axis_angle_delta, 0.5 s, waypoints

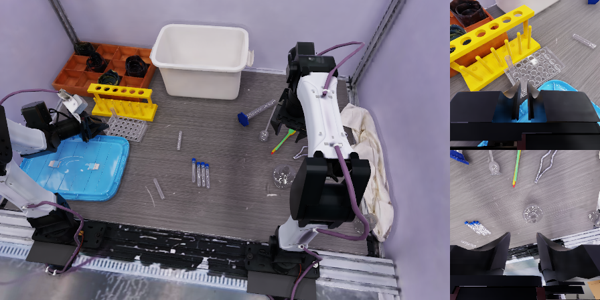R 293 -283 206, 25 -9 -96, -33 -94 0, 51. L 354 314 71, 75 -60 -27, -63 -77 -3, 11. Camera -171 -168 828, 53 7 -85, 13 -99 0

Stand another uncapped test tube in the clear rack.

right position: 0.0 0.0 0.0; gripper: 5.0
left position: 0.2 0.0 -1.1; rotation: -0.63 0.77 0.00 1.8; gripper: 0.0
